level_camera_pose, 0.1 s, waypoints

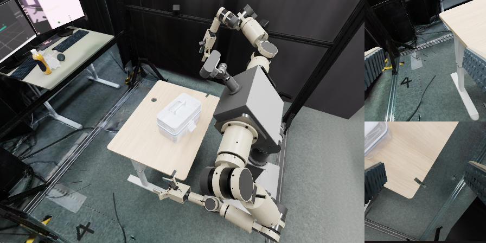R 135 763 1165, -26 96 11, -15 -15 98, 76. L -129 1028 372, -84 34 42, 52 28 81, 76. Camera 1166, 0 79 62, 100 0 0
R534691541474596511485485598076 L468757343416534542552528581076

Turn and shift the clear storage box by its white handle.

R528696530478597504526502597076 L477760358425534557565522572076
